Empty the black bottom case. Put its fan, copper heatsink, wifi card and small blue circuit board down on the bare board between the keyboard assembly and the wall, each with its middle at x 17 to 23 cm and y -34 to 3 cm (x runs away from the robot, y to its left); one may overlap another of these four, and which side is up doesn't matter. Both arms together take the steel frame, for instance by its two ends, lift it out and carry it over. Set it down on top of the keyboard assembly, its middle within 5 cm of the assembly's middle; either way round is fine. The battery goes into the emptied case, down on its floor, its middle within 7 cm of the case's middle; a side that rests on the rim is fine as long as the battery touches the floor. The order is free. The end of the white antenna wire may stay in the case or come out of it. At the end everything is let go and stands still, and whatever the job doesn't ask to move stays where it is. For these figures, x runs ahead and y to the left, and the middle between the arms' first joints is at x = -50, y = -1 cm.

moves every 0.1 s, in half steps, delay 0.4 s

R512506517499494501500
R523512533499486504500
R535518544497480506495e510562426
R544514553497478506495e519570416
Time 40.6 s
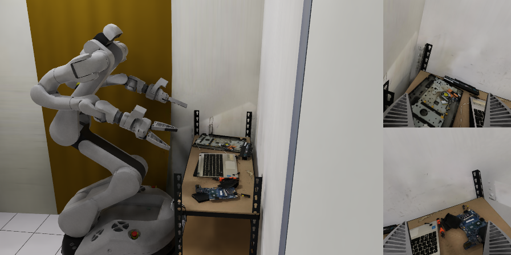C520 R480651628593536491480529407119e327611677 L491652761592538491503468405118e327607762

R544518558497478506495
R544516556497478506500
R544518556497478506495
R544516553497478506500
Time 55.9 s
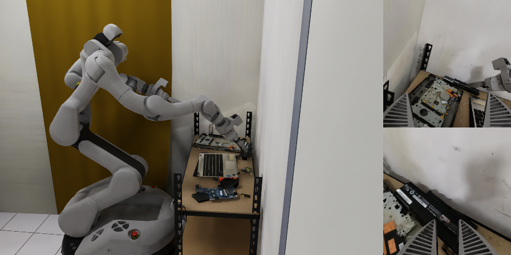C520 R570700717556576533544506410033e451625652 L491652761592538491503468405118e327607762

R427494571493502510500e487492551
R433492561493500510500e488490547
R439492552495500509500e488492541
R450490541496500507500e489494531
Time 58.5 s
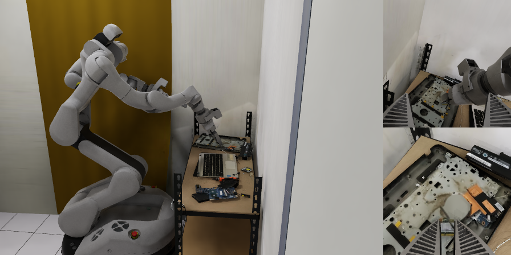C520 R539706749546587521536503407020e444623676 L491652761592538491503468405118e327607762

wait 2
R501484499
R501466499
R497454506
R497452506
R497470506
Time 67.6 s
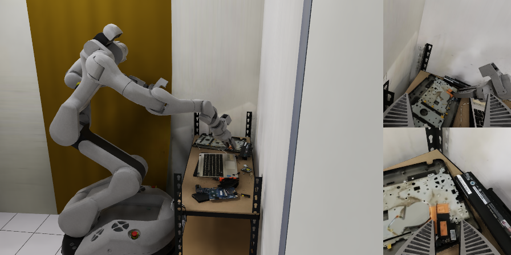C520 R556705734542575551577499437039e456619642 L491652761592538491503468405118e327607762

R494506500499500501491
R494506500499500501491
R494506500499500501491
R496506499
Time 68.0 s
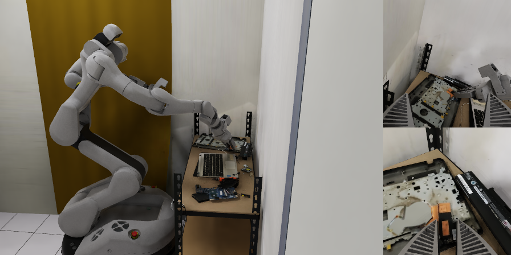C520 R556706734542575551578499437028e456619643 L491652761592538491503468405118e327607762

R496506499
R496486499
R496468499
R500454500
R507444501
R506462503
R506482503
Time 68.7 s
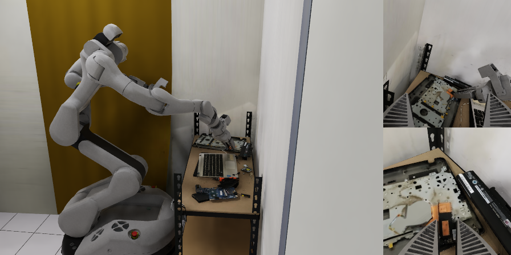C520 R554705734541576550578499437027e456619642 L491652761592538491503468405118e327607762

R504490504
R504488504
R504488504
R504490504
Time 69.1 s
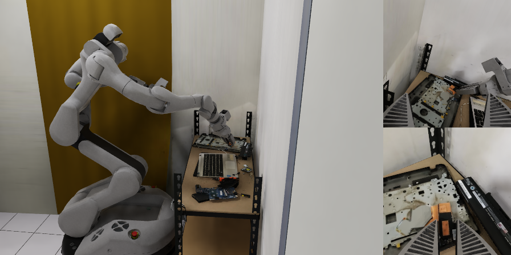C520 R554699734541576550578499437027e457617640 L491652761592538491503468405118e327607762

R503492503
R503494503
R501496501
hold
hold
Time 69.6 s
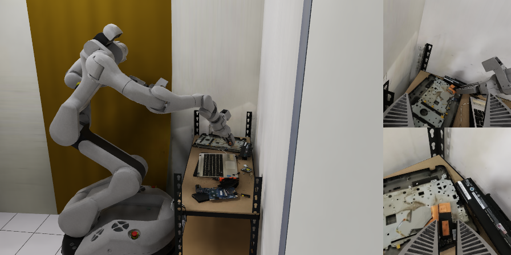C520 R554699734541576550578499437027e457617640 L491652761592538491503468405118e327607762

hold
R504500479
R505500457
R509502439503502500490
R511502433
R510504429500502500490
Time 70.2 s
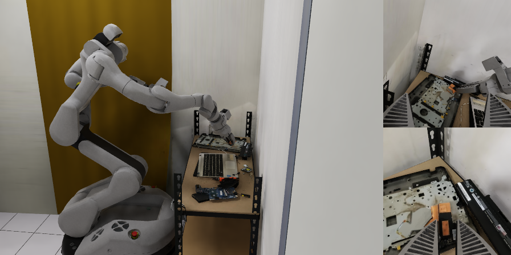C520 R555698733541576550578499437027e457616639 L491652761592538491503468405118e327607762

R508506428
R510504426499502499490
R511504425
R511504428499502499490
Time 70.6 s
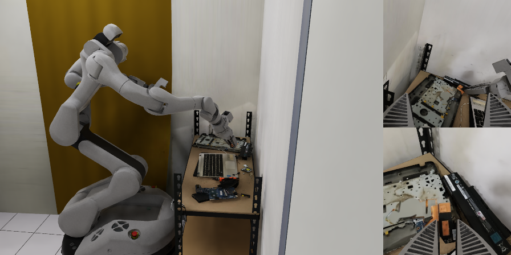C520 R556698722542575551577501436027e456616631 L491652761592538491503468405118e327607762

R511504428
R510504426499502499490
R511504425
R510504426499502499490
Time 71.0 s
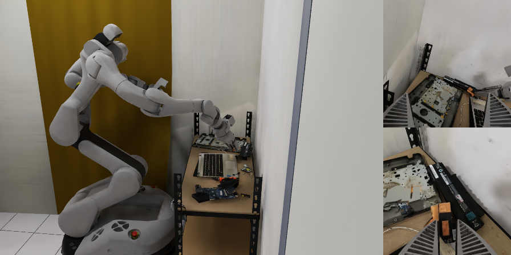C520 R558698708543575550576501435027e454615622 L491652761592538491503468405118e327607762

R511504425
R511504425
R512504423499502499490
R514504422499504499490
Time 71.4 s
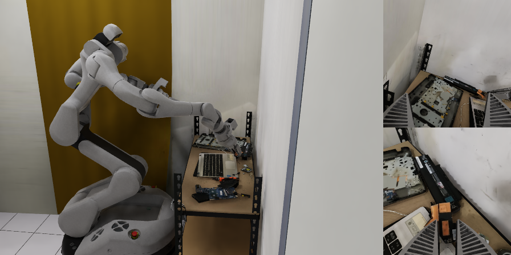C520 R560698694543575549575501434027e451614615 L491652761592538491503468405118e327607762

R511506422
R510506423497502500490
R511504422
R511504422499502499490
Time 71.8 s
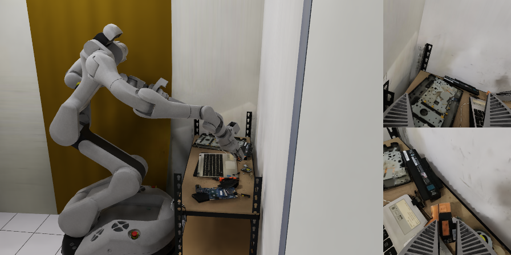C520 R562698680544575549574501432027e449612610 L491652761592538491503468405118e327607762

R511506422
R507508423497502500490
R508506425497504500490
R510512432
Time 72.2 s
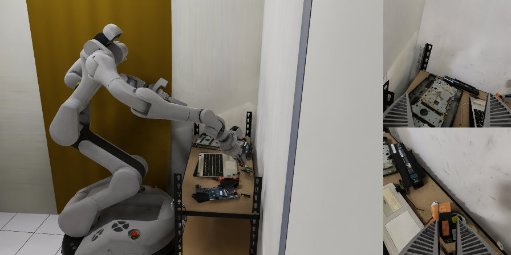C520 R564698666545575548573500431027e447611606 L491652761592538491503468405118e327607762

R507522438
R501538465
R497550489
R490544502
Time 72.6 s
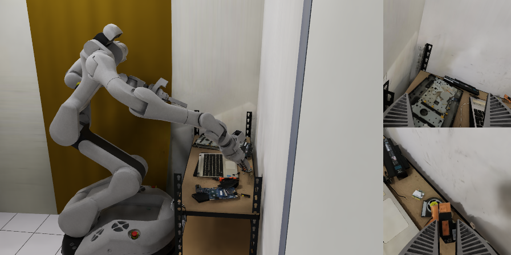C520 R566699652546575547571500429027e446610605 L491652761592538491503468405118e327607762

R490532502
R492520500499498501514
R492514500499498501512
R492512500499498501508
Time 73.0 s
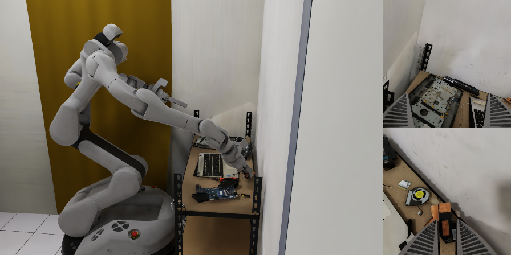C520 R568704645547575546570499429027e447612607 L491652761592538491503468405118e327607762

R492512500
R492512500
R490512499
R493488499
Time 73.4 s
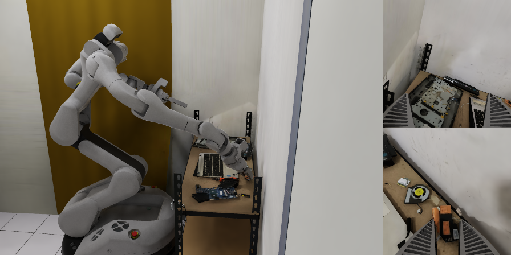C520 R568706645547575546570500429037e447613609 L491652761592538491503468405118e327607762

R496464502
R503448500500502500490
R504442504501502499490
R504462501
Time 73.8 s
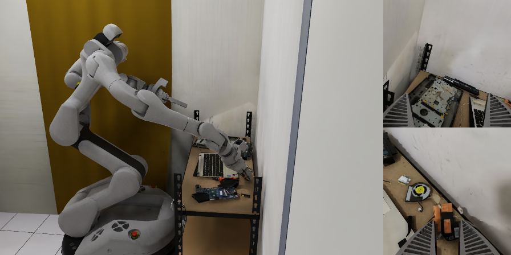C520 R567707646546575547571500430037e447613608 L491652761592538491503468405118e327607762

R506482497
R504492498
R506492500
R506492500
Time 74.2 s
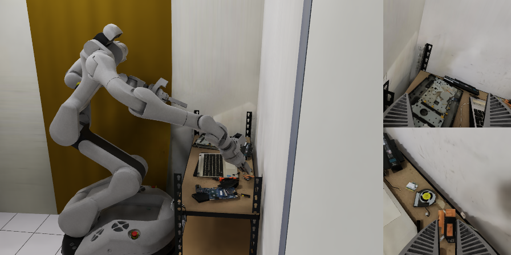C520 R565699647546576547571500430027e445610604 L491652761592538491503468405118e327607762

R506492500
R503494500
hold
hold
hold
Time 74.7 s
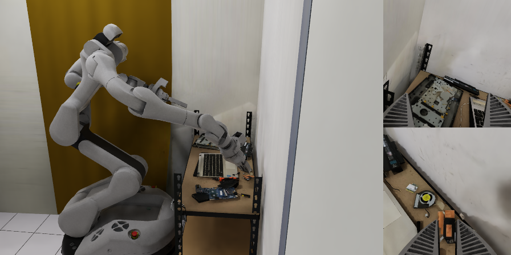C520 R566698646546575547571500430027e445609603 L491652761592538491503468405118e327607762

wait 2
R501504525500498500500e507502510
R501510592501492501500e522508532
R491518683502484504500e538516561
R476518754500478503500e546522588
R453512795501472501500e545524604
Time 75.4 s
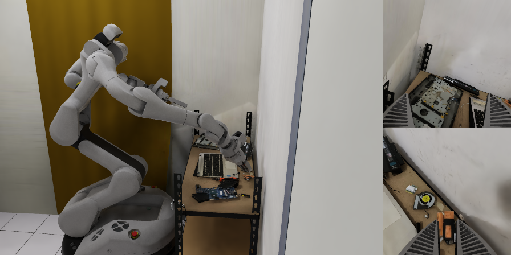C520 R566698647547575546571500429027e446609604 L491652761592538491503468405118e327607762

R428504799501470501500e538520611
R413498771500472500500e528516604
R414492717501476499500e516512587
R438494637500484500500e507508556
